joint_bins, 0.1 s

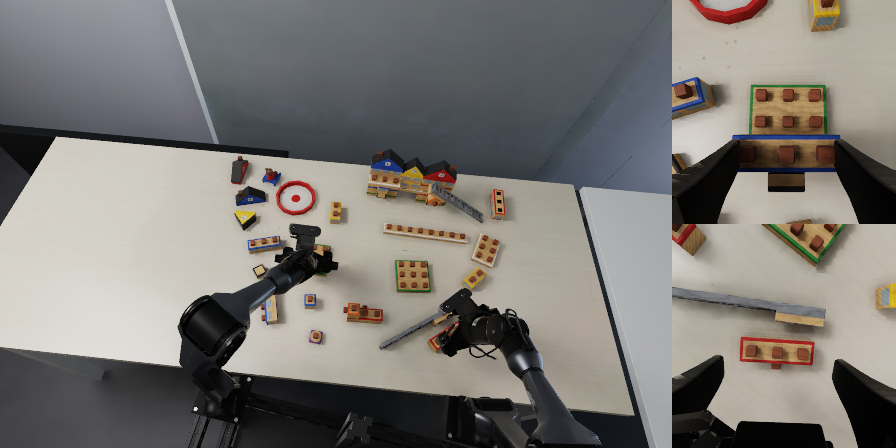R joints 12 64 -26 14 43 -43, 187 -249 101, 28 17 -95, 61 -79 4, 97. L joints -37 93 -55 25 30 -50, 347 140 79, 50 -1 -87, -2 -100 0, 77. Camera -120 43 1056, 51 3 -86, 10 -99 3

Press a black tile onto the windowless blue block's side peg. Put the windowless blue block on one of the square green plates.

128 130 127 128 129 129 254 128 128 128 128 128 128 174
